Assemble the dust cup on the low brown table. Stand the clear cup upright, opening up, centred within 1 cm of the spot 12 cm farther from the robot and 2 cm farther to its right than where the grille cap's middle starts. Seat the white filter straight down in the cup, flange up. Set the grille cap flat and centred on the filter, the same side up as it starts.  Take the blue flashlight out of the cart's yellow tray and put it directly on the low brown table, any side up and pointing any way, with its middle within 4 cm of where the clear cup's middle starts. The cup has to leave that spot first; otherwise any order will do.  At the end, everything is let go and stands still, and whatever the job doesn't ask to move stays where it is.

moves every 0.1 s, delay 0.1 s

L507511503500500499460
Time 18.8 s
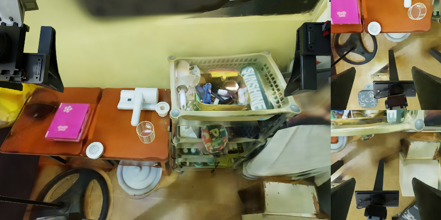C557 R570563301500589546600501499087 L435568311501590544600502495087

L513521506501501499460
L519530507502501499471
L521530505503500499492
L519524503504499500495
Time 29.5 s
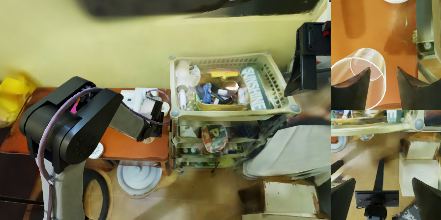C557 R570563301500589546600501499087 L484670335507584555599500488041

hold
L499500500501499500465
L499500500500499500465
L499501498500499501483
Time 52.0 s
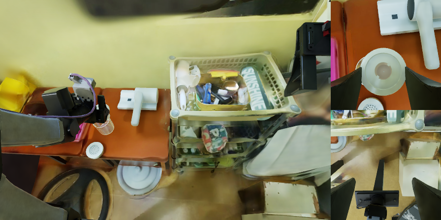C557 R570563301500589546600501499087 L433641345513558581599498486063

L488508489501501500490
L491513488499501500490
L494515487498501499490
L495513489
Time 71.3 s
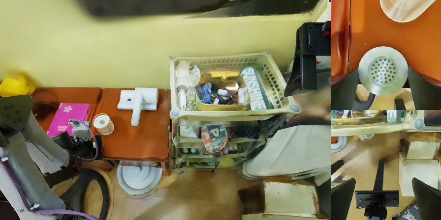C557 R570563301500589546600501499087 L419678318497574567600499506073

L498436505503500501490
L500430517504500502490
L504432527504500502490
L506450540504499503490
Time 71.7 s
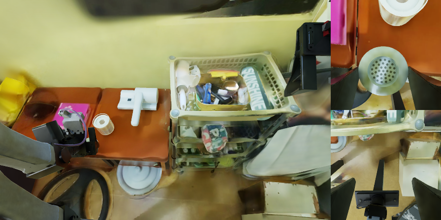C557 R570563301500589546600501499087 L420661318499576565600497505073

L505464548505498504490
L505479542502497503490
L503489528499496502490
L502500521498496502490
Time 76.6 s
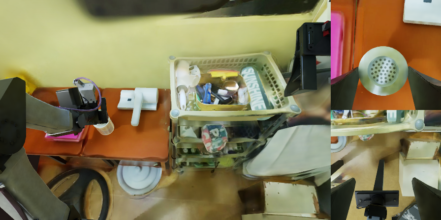C557 R570563301500589546600501499087 L425657348495571570600500506073

L502509492
L502507492
L502506492
L502506492
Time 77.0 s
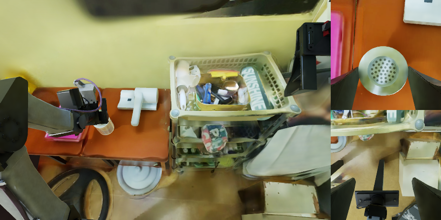C557 R570563301500589546600501499087 L425658348495571570600500506073

L502506492
L502506492
L502506492
L502506492
L502506492
L502506492
L502505493
L501503495
L501502498
hold
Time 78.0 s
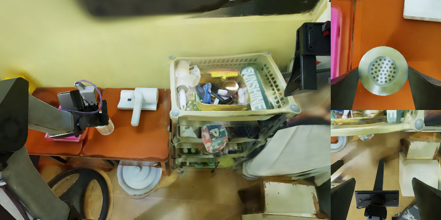C557 R570563301500589546600501499087 L425659346496572569600500506073

hold
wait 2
L500500500501501500515
L500500500501501500515
R493506509500501500460 L501488499500500500512
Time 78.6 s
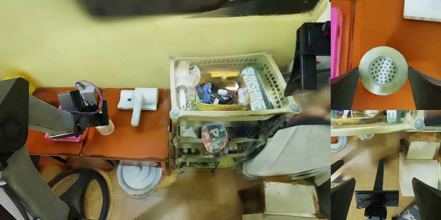C557 R570563301500589546600501499087 L425660346496572569600500507080

R486511518501502500460 L501477499
R480518525500504500469 L500461500
R478523527498506501490 L498443507506501501500
R481523526498507501495 L498441511508501501500
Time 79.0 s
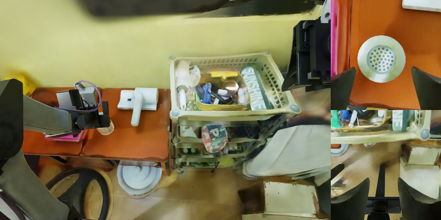C557 R565566307500587549600500500040 L426657342497577564600499507086

R481524526498508500500 L498442507508501501500
R480523527499508500500 L498443503507501501500
R479524528499508500500 L498440502507501501500
R480526529498508500500 L498439499508501501500
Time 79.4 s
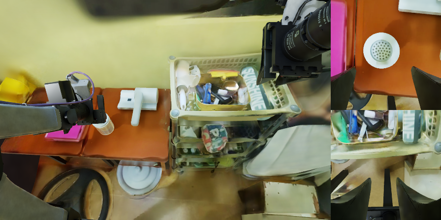C557 R557572316501587550600500497038 L427645339497577564600499507086

R479526529498508500500 L497439497508501501500
R479525529499508500500 L496440495508501502500
R479524530499508499500 L495453501508501502500
R479522530500508499500 L495465508508501502500
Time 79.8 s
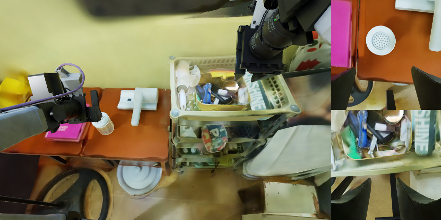C557 R549580326503587549600500492038 L427632334497576565600498507086

R479520532501508499500 L495477509506501501500
R480519532503508499500 L495480508505501501500
R481520531504507500500 L495480508505501501500
R484521528503507500500 L496480508505501501500
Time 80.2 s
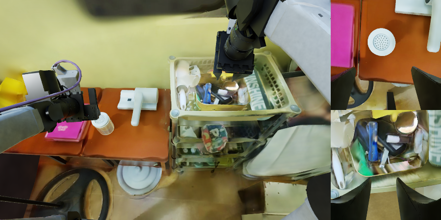C557 R541588335506587548599500487038 L427630334497575566600498507086

R489516520502506499500 L496480508505501502500
R493517513501504499500 L496480509505501502500
R496515511502503499500 L495480508505501502500
R497518507501503499500 L495480509505501502500
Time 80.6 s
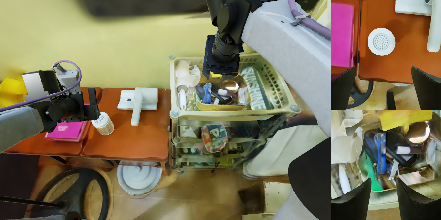C557 R537594342508586550599500484038 L427630334497575566600498507086

R498523502498502499500 L495480509505501502500
R498522501498502499500 L496480509505501502500
R498520501 L496480508505501502500
R498518501 L495480508505501502500
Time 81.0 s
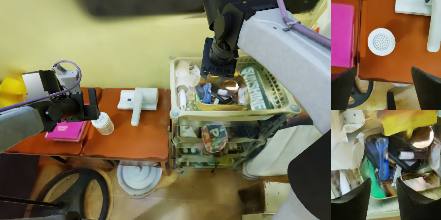C557 R537598343508586551598501483038 L427630334497575566600498506086

R498518501 L496480508505501501500
R498518501 L496480508505501502500
R498518501498502498500 L496480509505501502500
R498516500498501498500 L495480509505501502500
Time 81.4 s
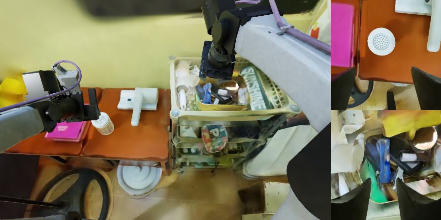C557 R536600343508586551598501482038 L427630334497575566600498506086

R499513500 L495480509505501502500
R500511499 L496480509505501502500
R500509500 L496480509505501501500
R500509500 L495480509505501502500
